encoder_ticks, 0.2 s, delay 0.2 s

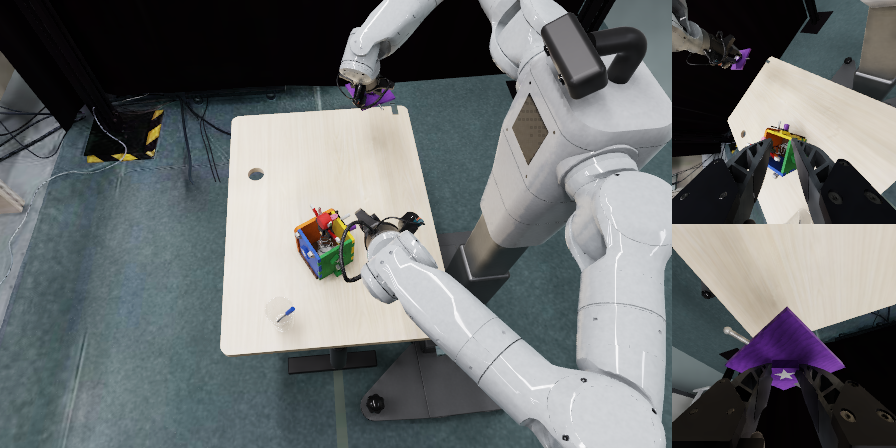R joints 25 -8 -51 -115 -24 59 89, 252 -471 206, -19 -47 -86, 91 -41 2, 30. L joints 0 -24 15 -122 -15 -9 -44, 308 31 282, -2 -69 -73, -60 59 -54, 23. Camera 428 470 1071, -4 -50 -86, -100 9 0
2338,1957,1470,744,1771,2723,3065,30,2047,1770,2216,657,1881,1941,1548,23

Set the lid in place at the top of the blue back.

2338,1957,1470,744,1771,2723,3065,0,1956,1810,2278,535,1969,1961,1528,24
